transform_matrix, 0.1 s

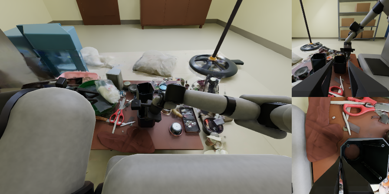R 381 54 93, 2 37 -93, 100 0 2, 3. L 396 276 236, 12 -99 8, -99 -13 -1, 36. Base. Camera 66 62 578, 70 0 -72, 0 -100 1
right matrix: -0.008 1.000 0.021 0.381 0.930 0.000 0.368 0.054 0.368 0.023 -0.929 0.093; gripper: 0.003
left matrix: -0.016 -0.992 0.124 0.396 0.082 -0.125 -0.989 0.276 0.997 -0.006 0.083 0.236; gripper: 0.036
base: 0.000 0.000 0.000

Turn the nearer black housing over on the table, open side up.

right matrix: -0.008 1.000 0.021 0.381 0.930 0.000 0.368 0.054 0.368 0.022 -0.929 0.093; gripper: 0.022
left matrix: -0.016 -0.992 0.126 0.396 0.081 -0.127 -0.989 0.276 0.997 -0.005 0.083 0.236
